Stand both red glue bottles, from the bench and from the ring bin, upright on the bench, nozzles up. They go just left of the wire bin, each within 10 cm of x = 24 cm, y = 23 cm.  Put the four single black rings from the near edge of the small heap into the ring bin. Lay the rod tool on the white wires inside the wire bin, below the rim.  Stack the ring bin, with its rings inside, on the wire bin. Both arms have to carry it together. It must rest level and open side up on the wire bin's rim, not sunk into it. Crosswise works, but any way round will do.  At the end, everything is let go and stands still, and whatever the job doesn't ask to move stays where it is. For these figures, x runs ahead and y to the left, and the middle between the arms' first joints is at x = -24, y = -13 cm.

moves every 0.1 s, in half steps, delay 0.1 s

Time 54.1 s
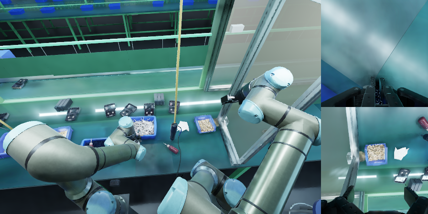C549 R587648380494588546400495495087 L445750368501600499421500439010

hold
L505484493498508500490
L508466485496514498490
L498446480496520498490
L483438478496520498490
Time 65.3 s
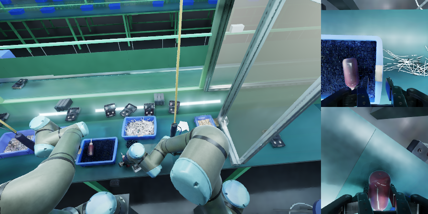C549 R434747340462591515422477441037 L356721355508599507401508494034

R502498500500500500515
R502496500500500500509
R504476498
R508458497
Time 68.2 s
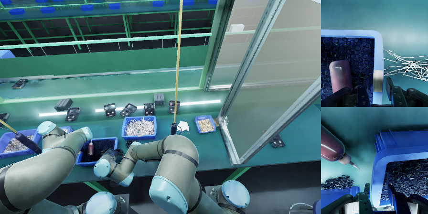C549 R414736360486573566401487494035 L356734357508599508401508494034

R499512510498500500465 L500516500500500498466
R500504504498500500465 L500506500500500498466
R500500500500500500467 L500498500500500500468
R500496500500500502482 L500500500500500500484
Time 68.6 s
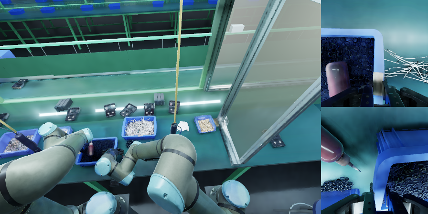C549 R414738362486574566401487494018 L356737357508599508401509494016

R500496500500500502484 L502500500500500500484
R500498500500500502484 L502500500500500498484
R500496500502500500484
hold
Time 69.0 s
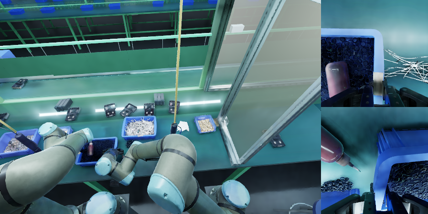C549 R414738362486574566401486494017 L356737357508599508401508494016

hold
hold
hold
R498486500 L500488500
R498472500 L500474500
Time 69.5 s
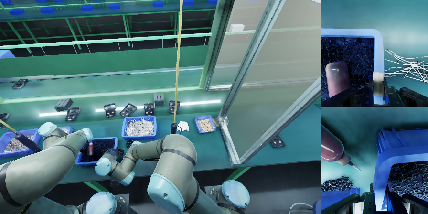C549 R414738362486574566401487494017 L356737357508599508401509494016

R498450500 L500452500
R498436500 L500440500
R504420500500502502490 L505424507500502500490
R510412503500504502490 L512416514500504500490
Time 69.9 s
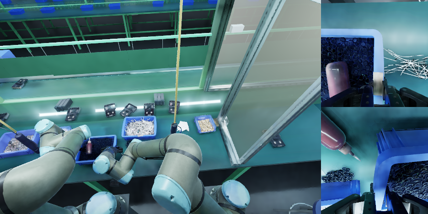C549 R414729362486574566401487494017 L356728357508599507401509494016

R527420509500510502490 L528424532502510500490
R541434515500516500490 L541438543502514500490
R560460519500522500490 L563464564500522500490
R572474525500526500490 L575476578500526500490
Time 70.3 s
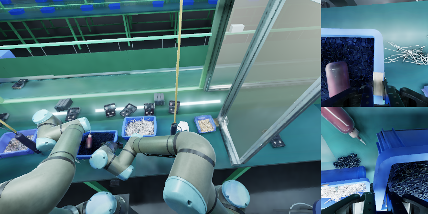C549 R420717364491574567401487501017 L361715363508599507400508501016

R581490526502528502490 L588492587500530500490
R581494526502530502490 L590496587500530500490
R581496526502530502490 L594502588500532500490
R579496528500532500490 L594500588500532498490
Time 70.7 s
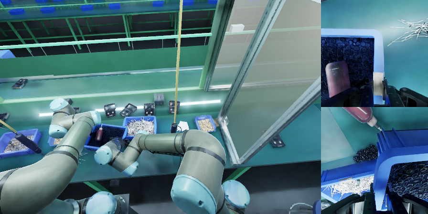C549 R434715368503574568403486519017 L377713378509599506402508519016

R577496529500532500490 L596500588500532498490
R577496529500532500490 L598500588498530498490
R575496529500530500490 L600502587498530500490
R575496529500530500490 L600502587500530500490
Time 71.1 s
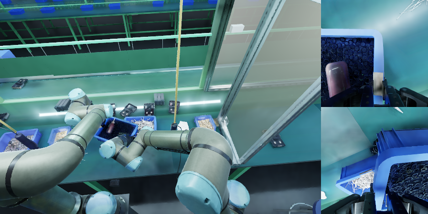C549 R448715373517574565409487538017 L394713394511599503408508538016

R571496531502530500490 L601500585500530500490
R571498531502530502490 L603500583500530500490
R569498532502530502490 L603500581500530500490
R569496532500530502490 L603502581500530500490
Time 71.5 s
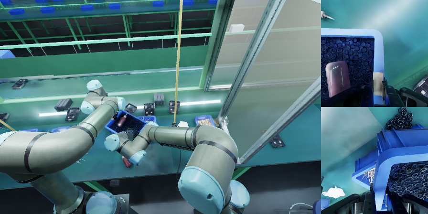C549 R462715379529574561418487555017 L412713410511599501417508555016

R559496529500528500490 L594502572498528500490
R553496529500524500490 L585502565498524500490
R536508520502516500490 L559512543500518500490
R526520515502512500490 L543524531500512500490
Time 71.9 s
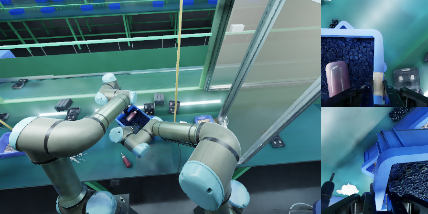C549 R472715384538574555428487568017 L429714423511599499427508568016

R511524505 L519528512
R505522505 L509524507
R502516502 L502518500
R502516502 L502516500
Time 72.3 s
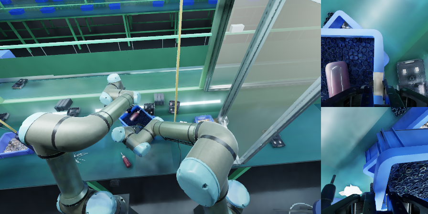C549 R474719385540574554431486571017 L433718426510599499430508571016

R502510500 L502510498
R500504502 L500506500
R500502500
R502502500
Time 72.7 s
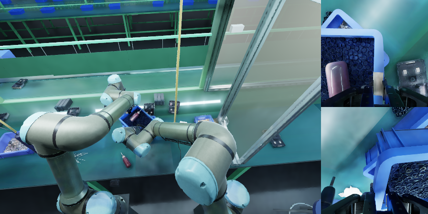C549 R474720385540574554431486571017 L433719426510599499430508571016

R502500500500500500522 L500502498500500498522
R500500500500500500522 L500502498500500498522
R500500500500500500522 L500500498500500500522
R500498500500500500512 L498498502500500500512
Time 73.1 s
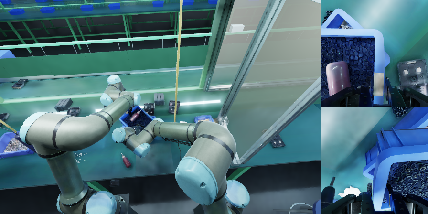C549 R474720385540574554431486571032 L433719425511599499430509571031

R489482489 L500498502
R478466479 L502498500
R470452466498490500540 L498478498
R471452460494480499540 L496456498
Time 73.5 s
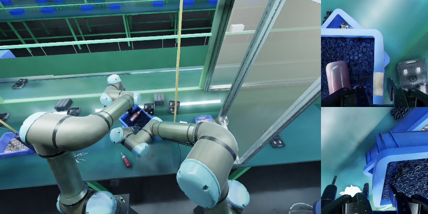C549 R472717383540574554430486570039 L433719425511599499430509571038

R491462441490470499540 L496444498493498507500
R513474427490466499536 L496452498488496515500
R546452421490462497524 L522456499477494527516
R562426423488460497512 L547460498468492534516
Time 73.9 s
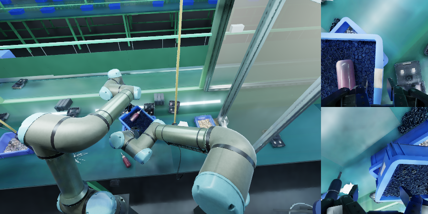C549 R472710372531576557418491557081 L432710425505600494428508569038

R577396433490466499500 L589460501461490544515
R581390443492472499500 L609466499458490545500
R590384458494476499500 L593482497463492544500
R593386465492476499500 L559498495465492536500
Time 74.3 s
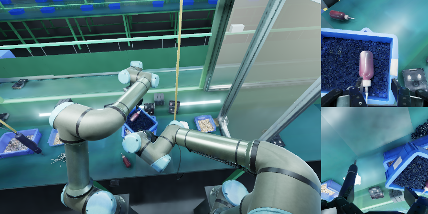C549 R486691360520579558408495539088 L448703425480593469423504563054

R604392476492478499500 L519510494474492529500
R609398483492478497500 L507512495479494524500
R620408494494476497500 L497510496488498513500
R623412501494476499500 L500504498495500505500
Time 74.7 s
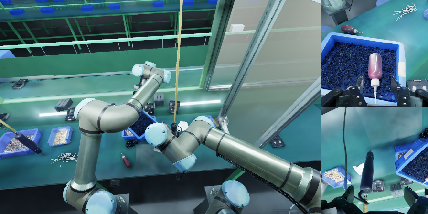C549 R505672356512582556403497525088 L452704424466582454420500559054

R628420507494476499500
R630426512492476499500
R633432516492476497500
R635432520494478499500
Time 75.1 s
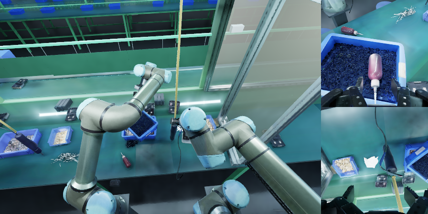C549 R529657357504584554400499510088 L452704424465581453420500559054

R639444521494480499500
R642456521496482500500
R633474516496486500500
R623484513498490500500
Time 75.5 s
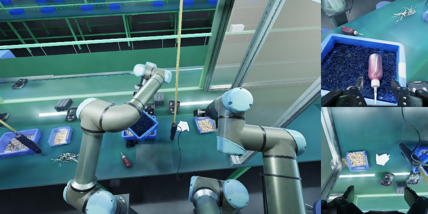C549 R554648361498586550400500497088 L452704424465581453420500560054

R590494507
R566498504
R528500501
R512498501
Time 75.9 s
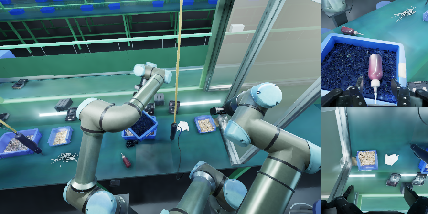C549 R570647363497587549400500494088 L452704424465581453420500560054

hold
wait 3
L492520487
L483540476
L474558465
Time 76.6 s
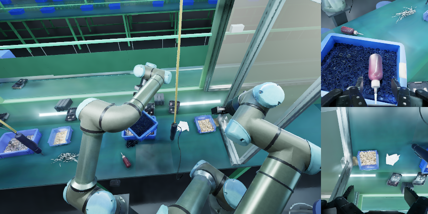C549 R571646363497587550400500494088 L451706422465581453420499560054

L470562462
L474554469
L481540478
L489520491498498500460
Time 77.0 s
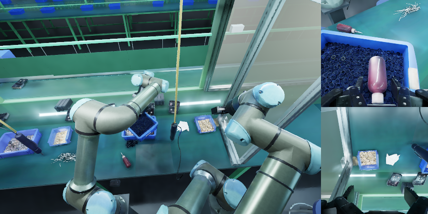C549 R571646363497587550400500494088 L447717416465581453420499560054

L495508495498498500460
L498500500500500500460
L498502498500500500463
L498502500500500500463
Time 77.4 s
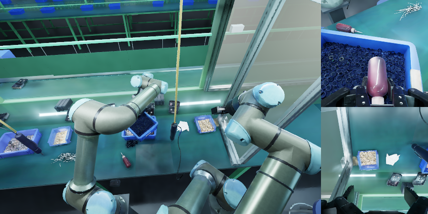C549 R571646363497587550400500494088 L446718415465581453419500559037

L498502500498500500464
hold
L498482500504500497490
L498462500511500491490
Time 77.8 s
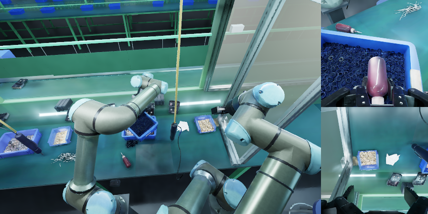C549 R571646363497587550400500494088 L446718415465581453420500559037

L483440490522500483490
L468436484529500477490
L439438469542500469490
L426444463549500464490
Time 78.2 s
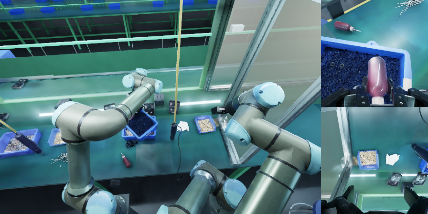C549 R571646363497587550400500494088 L442709413475590466420500559037

L410458457557500459490
L408472461558500457490
L406500464560500457490
L409520469560500457490
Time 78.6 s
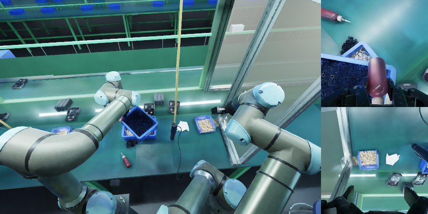C549 R571646363497587550400500494088 L426702406500600500420500559036

L416554482560500457490
L419574490560500455490
L425600501558500457490
L429610504557500459490
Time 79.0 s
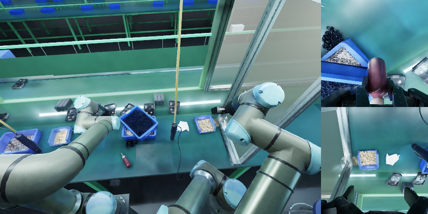C549 R571646363497587550400500494088 L410712403528588538419500559037

L449610506544500469490
L463602504531500476490
L485574504516500488490
L492552501507500493490
